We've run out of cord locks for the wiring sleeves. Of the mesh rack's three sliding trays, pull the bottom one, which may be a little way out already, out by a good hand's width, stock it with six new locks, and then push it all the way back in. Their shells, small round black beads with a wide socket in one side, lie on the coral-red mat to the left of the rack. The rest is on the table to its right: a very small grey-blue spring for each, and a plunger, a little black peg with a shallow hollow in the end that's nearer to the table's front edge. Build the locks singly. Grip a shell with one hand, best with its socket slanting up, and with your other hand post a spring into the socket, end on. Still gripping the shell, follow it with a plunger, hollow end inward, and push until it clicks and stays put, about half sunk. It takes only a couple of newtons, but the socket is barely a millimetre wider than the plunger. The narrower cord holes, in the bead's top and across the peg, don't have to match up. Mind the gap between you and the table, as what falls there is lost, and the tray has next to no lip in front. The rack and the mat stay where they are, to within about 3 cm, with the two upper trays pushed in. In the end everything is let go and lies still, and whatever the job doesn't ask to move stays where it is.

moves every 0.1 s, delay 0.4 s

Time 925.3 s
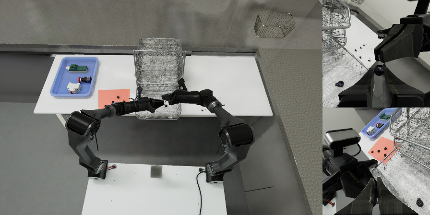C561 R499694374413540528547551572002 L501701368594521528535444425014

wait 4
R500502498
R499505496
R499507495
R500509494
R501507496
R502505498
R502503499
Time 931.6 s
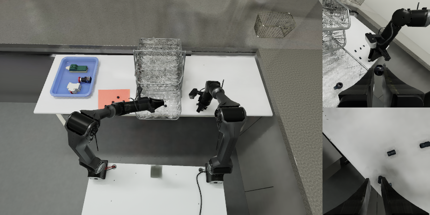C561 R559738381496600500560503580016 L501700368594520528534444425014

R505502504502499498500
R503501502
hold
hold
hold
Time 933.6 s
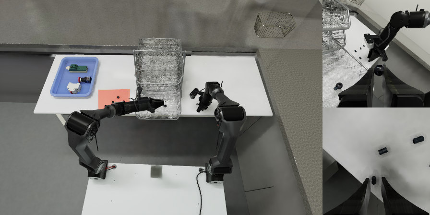C561 R561740382500600502567499574016 L501700368594520528534444425014

R497505498
R497503498
R497501498
R497501498
R497501497
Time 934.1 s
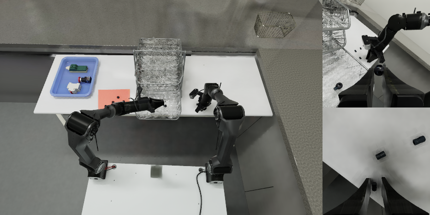C561 R560743383500600502570498572016 L501700368594520528534444425014

R498501498
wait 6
R499500499
hold
R499499499500501500490
R500499500500501500490
hold
R502500501
R502499502
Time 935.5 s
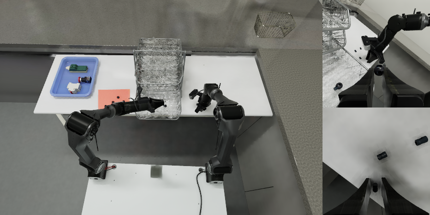C561 R560744382501600502569498572009 L501700368594520528534444425014

R502499501
R497474501503501503506
R493448500506503506500
R481435499515506513500
R470433499522508520500
R463438498526509523500
R461442501528510524500
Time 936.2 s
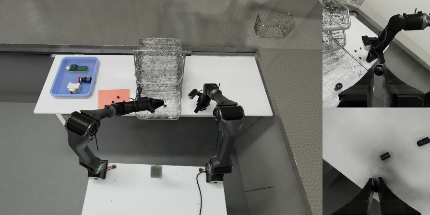C561 R559741382500600503570498572006 L501700368594520528534444425014

R461444503527510523500
R460446504525508523500
R451448504518504525500
R443448504512501527500
R433453504502494528500
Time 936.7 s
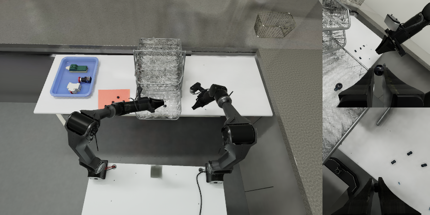C561 R548717379478592531578498562006 L501700368594520528534444425014

R427457503494489529500
R424463502488483528500
R424469499484480527500
R433473499486480524500
R441474498488482522500
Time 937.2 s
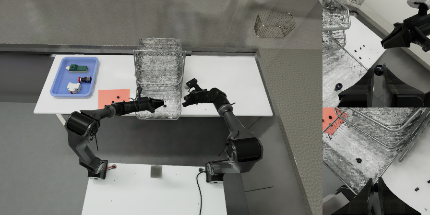C561 R527699377451575544577514562006 L501700368594520528534444425014

R461485494493488516500
R477494490496494512500
R488498489499498509500
R491500491500499507500
R491493496501500507500
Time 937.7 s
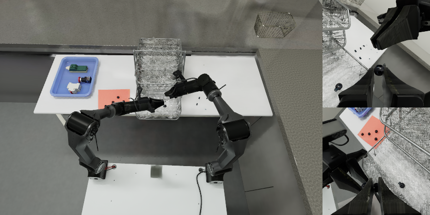C561 R501692377424563513551547572006 L501700368594520528534444425014

R492487498501500507500
R492486497500500507500
R492485496500499507500
R491485497500499507500
R491484497500499507500
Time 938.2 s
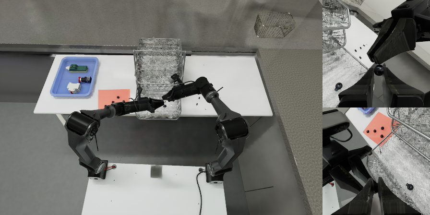C561 R500697375423562512550548572006 L501700368594521528535444425014

R491485497500499507500
R493488497500499505500
R497493500
R499497501
R500498502
